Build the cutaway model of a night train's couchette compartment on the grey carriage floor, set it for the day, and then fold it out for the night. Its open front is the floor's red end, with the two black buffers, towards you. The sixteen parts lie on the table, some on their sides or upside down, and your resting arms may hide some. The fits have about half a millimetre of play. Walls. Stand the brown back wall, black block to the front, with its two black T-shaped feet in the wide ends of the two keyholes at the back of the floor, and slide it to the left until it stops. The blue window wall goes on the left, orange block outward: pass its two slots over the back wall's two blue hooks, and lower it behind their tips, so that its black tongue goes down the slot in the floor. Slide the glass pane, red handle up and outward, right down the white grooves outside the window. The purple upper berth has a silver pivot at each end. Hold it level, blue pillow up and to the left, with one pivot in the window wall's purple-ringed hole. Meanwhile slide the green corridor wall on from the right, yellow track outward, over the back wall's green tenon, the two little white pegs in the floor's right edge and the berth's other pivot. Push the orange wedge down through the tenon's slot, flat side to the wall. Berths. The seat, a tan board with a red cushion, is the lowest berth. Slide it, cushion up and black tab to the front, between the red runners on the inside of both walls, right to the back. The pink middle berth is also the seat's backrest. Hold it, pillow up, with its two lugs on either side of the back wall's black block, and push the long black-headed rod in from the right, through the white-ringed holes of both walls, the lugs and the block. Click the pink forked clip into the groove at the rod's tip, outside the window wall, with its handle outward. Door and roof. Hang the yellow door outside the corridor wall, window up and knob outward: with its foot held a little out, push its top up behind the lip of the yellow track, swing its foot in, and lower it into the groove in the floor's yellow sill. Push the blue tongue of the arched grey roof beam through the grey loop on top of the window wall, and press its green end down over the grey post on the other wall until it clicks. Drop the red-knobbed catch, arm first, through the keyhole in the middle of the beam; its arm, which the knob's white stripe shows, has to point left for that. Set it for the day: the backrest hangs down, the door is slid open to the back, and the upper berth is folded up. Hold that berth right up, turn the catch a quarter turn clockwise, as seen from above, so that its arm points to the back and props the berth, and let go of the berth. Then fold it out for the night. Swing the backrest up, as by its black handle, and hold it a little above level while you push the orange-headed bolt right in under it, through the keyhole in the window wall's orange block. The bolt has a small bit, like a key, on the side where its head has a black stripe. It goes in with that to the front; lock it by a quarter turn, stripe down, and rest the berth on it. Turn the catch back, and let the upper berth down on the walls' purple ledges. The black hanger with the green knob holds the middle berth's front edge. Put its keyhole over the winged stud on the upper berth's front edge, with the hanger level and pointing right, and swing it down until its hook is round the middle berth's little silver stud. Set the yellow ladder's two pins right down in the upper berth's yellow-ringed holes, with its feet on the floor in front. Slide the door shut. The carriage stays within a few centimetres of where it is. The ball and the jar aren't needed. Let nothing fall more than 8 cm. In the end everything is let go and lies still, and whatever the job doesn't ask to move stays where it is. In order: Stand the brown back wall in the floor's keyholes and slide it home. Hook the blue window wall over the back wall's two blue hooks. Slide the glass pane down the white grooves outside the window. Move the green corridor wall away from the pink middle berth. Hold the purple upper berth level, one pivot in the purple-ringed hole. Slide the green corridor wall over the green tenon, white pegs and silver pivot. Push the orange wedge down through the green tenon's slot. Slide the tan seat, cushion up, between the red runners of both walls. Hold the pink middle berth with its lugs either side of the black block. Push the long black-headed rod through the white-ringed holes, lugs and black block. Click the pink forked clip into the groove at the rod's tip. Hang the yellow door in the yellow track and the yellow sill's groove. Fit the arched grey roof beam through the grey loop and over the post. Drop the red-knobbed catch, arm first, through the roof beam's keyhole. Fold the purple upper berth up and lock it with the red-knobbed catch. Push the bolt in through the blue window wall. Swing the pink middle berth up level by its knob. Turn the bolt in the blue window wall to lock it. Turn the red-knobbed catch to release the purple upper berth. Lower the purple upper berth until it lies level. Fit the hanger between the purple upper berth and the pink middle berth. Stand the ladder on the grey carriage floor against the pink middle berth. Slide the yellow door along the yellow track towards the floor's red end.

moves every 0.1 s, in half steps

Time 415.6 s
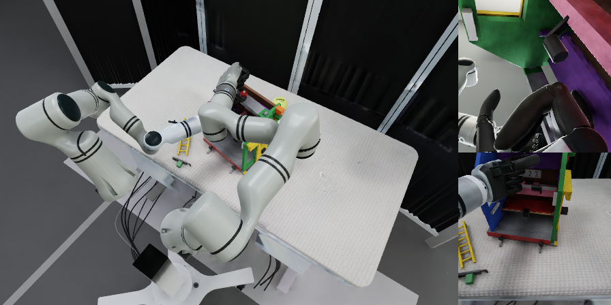C556 R511672423537592510476499597020e539620342 L510685414580445477540522589096e400662411

R502500500500464500490
R502500498500462500490
R502500498500462500490
R500500498500464498490
